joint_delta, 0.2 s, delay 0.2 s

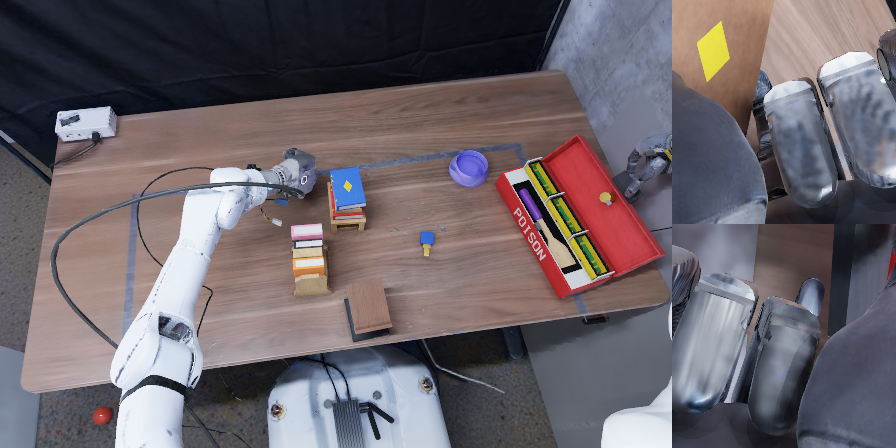R joints -18 -57 -6 -49 -51 19 64, 516 -676 151, -39 2 -92, -72 62 31, 48, tips -57 -136 240, -53 -194 241, -25 -147 137, -3 -149 134, 15 -155 126. L joints 7 24 48 -62 132 -38 27, 732 85 81, 80 20 -57, 24 -97 0, 62, tips -79 131 229, -82 209 228, -35 153 129, -16 156 127, 5 164 120. Camera 117 77 1038, 43 -8 -90, -18 -98 0

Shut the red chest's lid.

R429490529399510443519502t500500500i500500500m500500500 L487547484381478427503457i500500500
